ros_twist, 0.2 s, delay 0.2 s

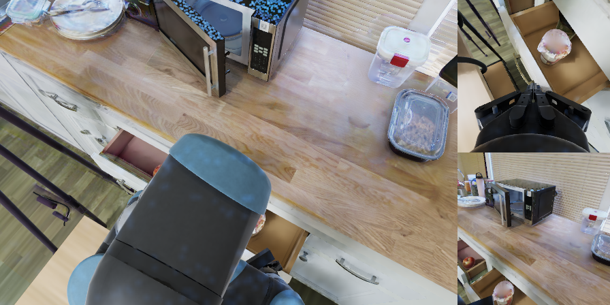R 225 -240 -85, 27 32 -91, 87 -49 8, 1. Camera 81 -239 879, 39 23 -89, 51 -86 0

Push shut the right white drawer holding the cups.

twist: {linear: {x: 0.055, y: 0.001, z: 0.000}, angular: {x: 0.10, y: -0.08, z: -0.32}}
gripper: {position: 0.000}
